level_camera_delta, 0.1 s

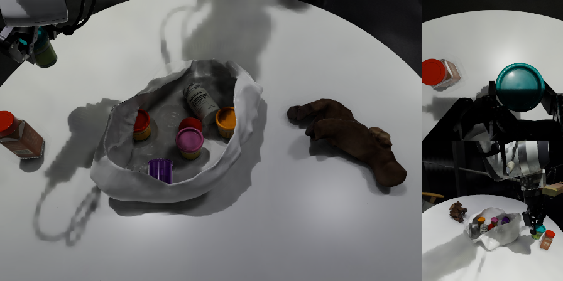R -283 389 377, -36 92 15, 37 -1 93, 50. Camera 563, 0 89 46, 100 0 0

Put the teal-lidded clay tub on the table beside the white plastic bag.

R467527514499497502460
